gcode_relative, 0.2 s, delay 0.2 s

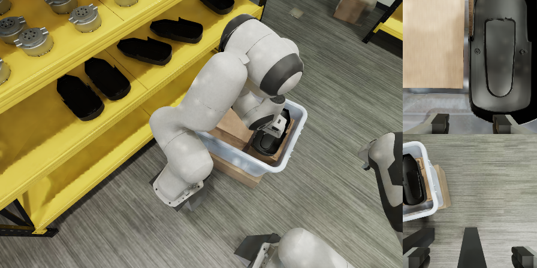R 332 -246 730, 0 1 -100, -1 -100 -1, 78. L 405 151 385, 0 0 -100, 20 -98 0, 40. Camera -146 26 1377, 31 29 -91, 68 -73 0

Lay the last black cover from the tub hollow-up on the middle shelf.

T2 G91 G1 X0.7 Y0.3 Z-28.1 A-0.5 B-0.2 C-0.4 S39.6
